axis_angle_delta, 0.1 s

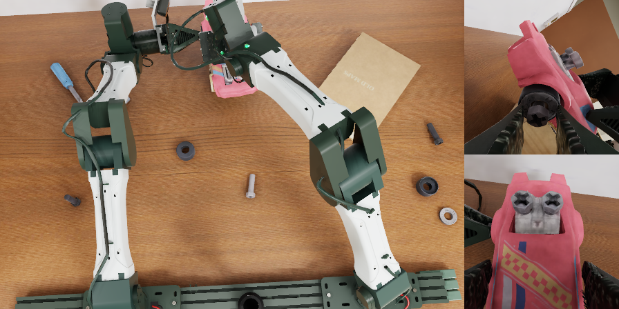R 557 17 144, 70 9 -71, 13 -99 1, 87. L 604 97 100, 13 -99 -2, -55 -9 83, 34. Camera 16 28 886, 33 -1 -94, -5 -100 -1

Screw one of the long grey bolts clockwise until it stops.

right position: -0.1 0.0 -0.4; rotation: -0.38 0.92 -0.11 1.0; gripper: 7.4
left position: 0.1 -0.1 -0.3; rotation: 0.15 -0.99 0.00 7.4; gripper: 1.4
